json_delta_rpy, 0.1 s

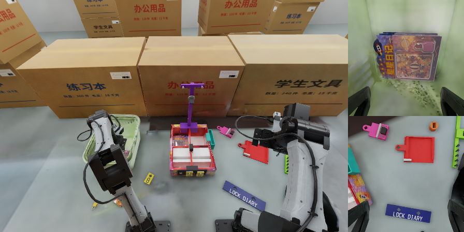R 251 -309 293, 42 -17 -89, -38 -93 0, 96. L 336 393 133, -1 7 -100, -6 -100 -7, 82. Camera -71 69 822, 68 1 -73, -1 -100 -2

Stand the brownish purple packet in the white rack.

{"left": {"rotation": {"roll": -0.1, "pitch": 0.1, "yaw": 0.0}, "grip": 0.85}}
